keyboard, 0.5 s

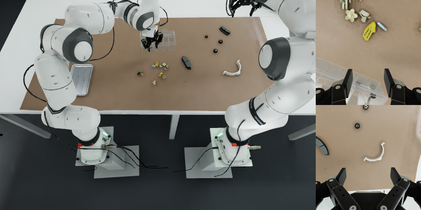R 418 650 819, 6 100 -6, 100 -6 -4, 87. L -50 892 836, -2 100 -1, -87 -2 -49, 54. Camera 987, -2 90 43, 100 2 0

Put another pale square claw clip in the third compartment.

L> d27 r1 s49 q12
